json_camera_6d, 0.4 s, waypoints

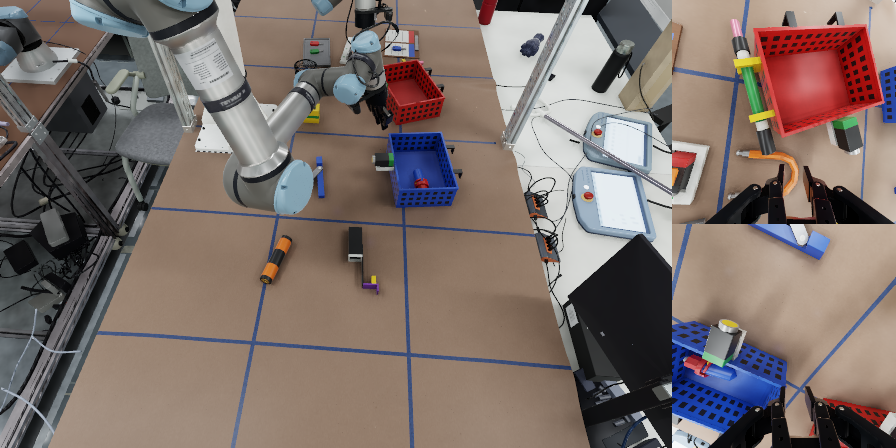R 151 -333 1317, 24 48 84, -49 -69 54, 31. L 112 -637 1535, 4 79 61, 2 61 -79, 30. Camera 1014, 1 -58 -82
{"right": {"position": [0.151, -0.333, 1.317], "rotation": [-0.839, 0.540, -0.069, -0.487, -0.688, 0.538], "gripper": 0.031}, "left": {"position": [0.112, -0.637, 1.535], "rotation": [0.999, -0.046, -0.008, 0.022, 0.609, -0.793], "gripper": 0.030}}

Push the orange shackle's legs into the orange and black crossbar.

{"right": {"position": [0.041, -0.226, 1.243], "rotation": [-0.752, 0.624, -0.211, -0.633, -0.596, 0.494], "gripper": 0.032}, "left": {"position": [0.042, -0.565, 1.548], "rotation": [0.991, 0.116, -0.067, -0.134, 0.811, -0.570], "gripper": 0.030}}
